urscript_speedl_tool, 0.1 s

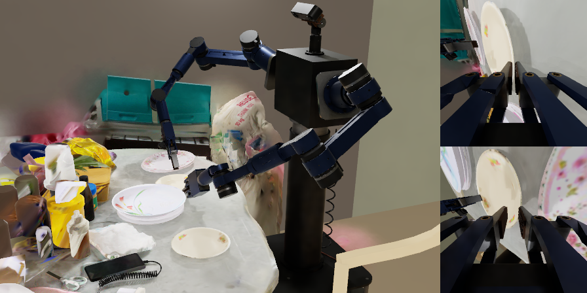R -183 795 1951, 25 74 -62, -17 66 73, 17. L -132 826 1759, -40 59 71, 21 81 -55, 3. Camera 851, 0 34 94, 100 0 0

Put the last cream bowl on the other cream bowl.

speedl(in_tool([0.004, 0.022, 0.024, 0.00, 0.00, 0.00]), a=5) # right
rq_move(192) # right
speedl(in_tool([0.000, 0.000, 0.000, 0.00, 0.00, 0.00]), a=5) # left
rq_move(255) # left
